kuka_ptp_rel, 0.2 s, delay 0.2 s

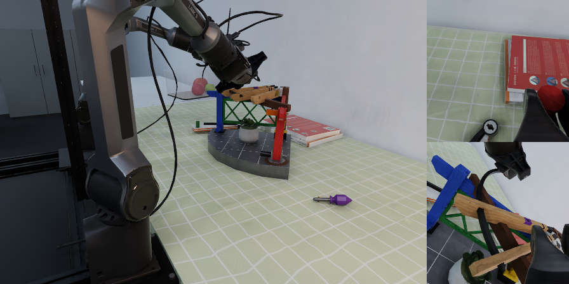R joints 26 89 -53 -48 -32 -2, 384 -13 243, 65 73 -22, 67 -41 62, 18. L joints -22 106 -83 57 28 -70, 518 185 202, 85 10 -51, 11 -99 -2, 20. Camera -46 -676 337, 42 84 -34, 89 -45 0

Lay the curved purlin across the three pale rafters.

L: PTP_REL {A1 -0.80, A2 -0.24, A3 0.35, A4 1.31, A5 1.34, A6 -2.20}
L: GRIP(16.3)
